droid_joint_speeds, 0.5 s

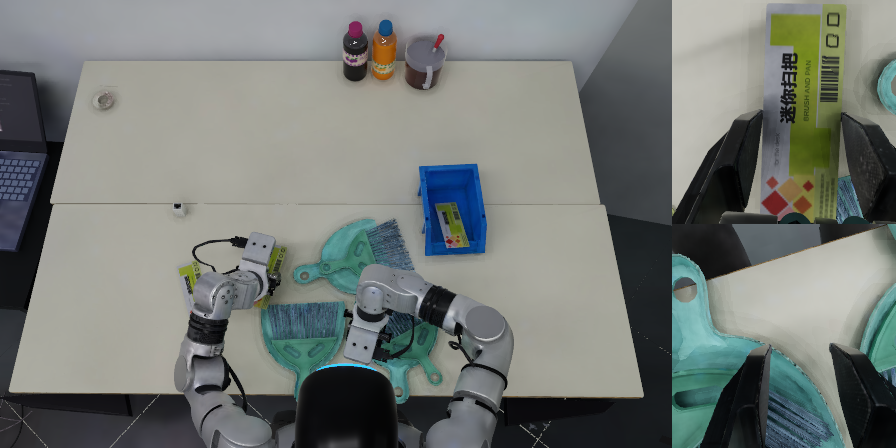R joints -77 -35 77 9 13 -18 85, 198 -23 54, -44 11 -89, 26 96 -1, 32. L joints -47 37 -6 5 -70 91 31, 349 169 41, 47 -12 -87, -25 -97 -1, 45. Camera -30 0 1117, 41 3 -91, 2 -100 -2

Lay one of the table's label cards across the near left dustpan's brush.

[-0.09, -0.52, 0.22, -0.33, -0.29, -1.10, -0.02, 0.60, -0.18, 0.72, -1.05, -0.47, 0.48, -0.80, -1.50, 0.59]
